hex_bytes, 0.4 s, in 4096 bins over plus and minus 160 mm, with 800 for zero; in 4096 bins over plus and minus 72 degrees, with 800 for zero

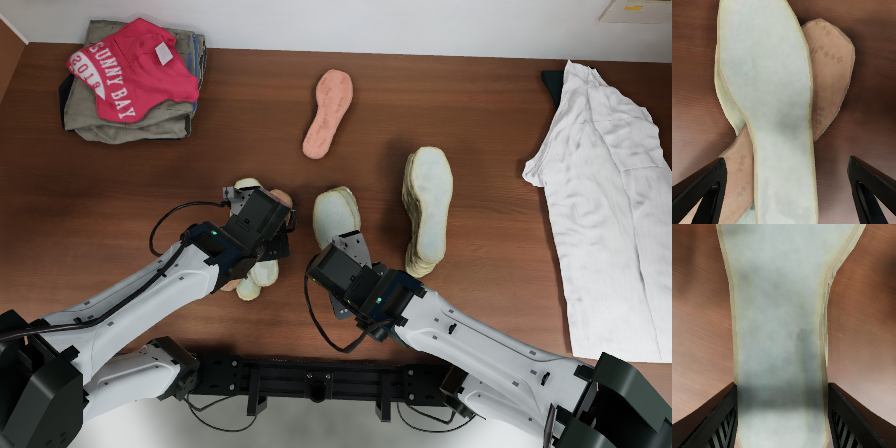R 29 727 123, -13 95 30, 95 3 32, 56. L -152 736 216, -4 91 41, 99 -1 13, 80. Camera 810, 0 95 31, 100 0 0

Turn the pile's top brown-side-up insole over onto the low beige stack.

8307BB8C882C84E82F7A47FA7FE8077FE806806282
